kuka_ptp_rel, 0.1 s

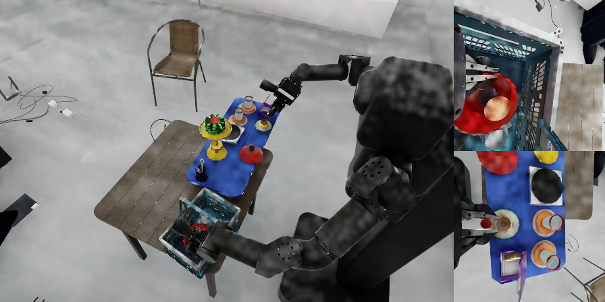R joints -31 -64 38 -102 -119 53 -57, 452 -337 234, 38 -3 -92, -5 -100 1, 20. L joints -41 46 -56 -59 69 43 5, 548 406 67, 46 -3 -89, -6 -100 1, 7. Camera 228 750 1192, 26 -60 -75, -92 -39 0

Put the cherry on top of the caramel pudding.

R: PTP_REL {A1 -0.92, A2 0.98, A3 0.21, A4 1.55, A5 0.04, A6 1.16, A7 -0.11}
R: GRIP(0.0)
L: GRIP(0.0)
